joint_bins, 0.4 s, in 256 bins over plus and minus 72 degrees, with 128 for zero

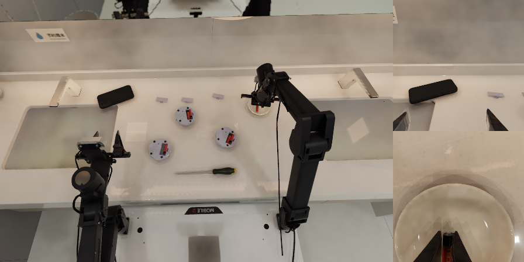R joints 7 120 101 -52 6 16, 479 -263 31, 30 -6 -95, -17 -98 0, 9. L joints 7 15 15 1 7 -2, 258 311 191, 100 -1 -2, -1 -100 4, 64. Camera -80 21 826, 48 -1 -88, -2 -100 -1

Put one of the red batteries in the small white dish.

128 128 128 128 128 128 70 128 128 128 128 128 128 185
